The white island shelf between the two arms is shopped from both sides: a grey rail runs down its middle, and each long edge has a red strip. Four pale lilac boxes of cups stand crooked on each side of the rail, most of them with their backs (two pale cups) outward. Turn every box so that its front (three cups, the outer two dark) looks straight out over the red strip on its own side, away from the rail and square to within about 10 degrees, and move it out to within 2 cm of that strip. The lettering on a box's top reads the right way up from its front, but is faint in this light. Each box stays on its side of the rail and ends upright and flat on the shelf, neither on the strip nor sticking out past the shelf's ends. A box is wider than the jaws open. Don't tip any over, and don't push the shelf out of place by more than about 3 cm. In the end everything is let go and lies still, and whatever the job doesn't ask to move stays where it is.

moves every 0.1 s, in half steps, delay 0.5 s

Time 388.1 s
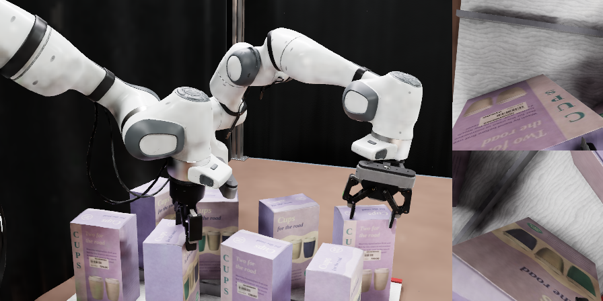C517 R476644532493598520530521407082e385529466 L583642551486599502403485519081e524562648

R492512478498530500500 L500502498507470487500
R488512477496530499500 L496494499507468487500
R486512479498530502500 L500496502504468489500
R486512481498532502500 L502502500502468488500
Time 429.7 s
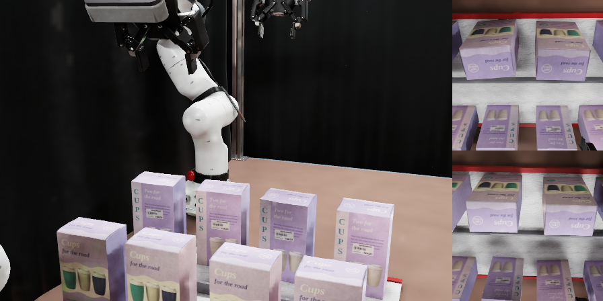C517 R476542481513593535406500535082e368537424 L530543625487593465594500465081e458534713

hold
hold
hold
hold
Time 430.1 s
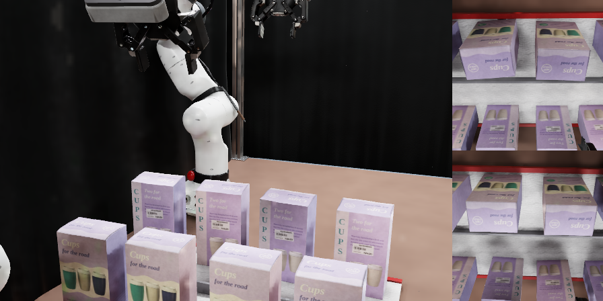C517 R476543481513593535406500535082e368537424 L530543625487593465594500465081e458534712

done
